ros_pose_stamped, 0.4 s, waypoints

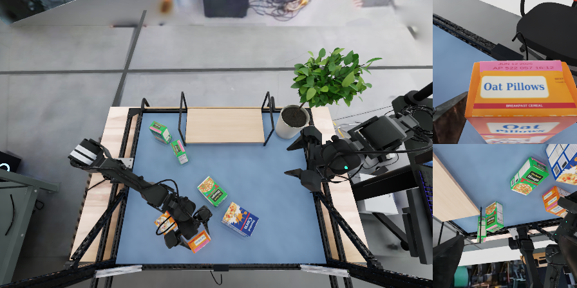R -46 -213 342, 12 61 -78, -96 26 5, 79. L -274 83 102, -65 -49 -58, -59 80 0, 79. Camera -252 15 920, 41 0 -91, 0 -100 0
right_pose: {position: {x: -0.0461, y: -0.2126, z: 0.3419}, orientation: {x: -0.567, y: 0.755, z: 0.219, w: 0.245}}
right_gripper: {position: 0.0795}
left_pose: {position: {x: -0.2739, y: 0.0830, z: 0.1021}, orientation: {x: 0.277, y: -0.844, z: 0.145, w: 0.435}}
left_gripper: {position: 0.0788}

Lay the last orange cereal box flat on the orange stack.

right_pose: {position: {x: -0.0460, y: -0.2127, z: 0.3419}, orientation: {x: -0.566, y: 0.755, z: 0.220, w: 0.245}}
right_gripper: {position: 0.0798}
left_pose: {position: {x: -0.2757, y: 0.0814, z: 0.0985}, orientation: {x: 0.277, y: -0.844, z: 0.145, w: 0.435}}
left_gripper: {position: 0.0684}
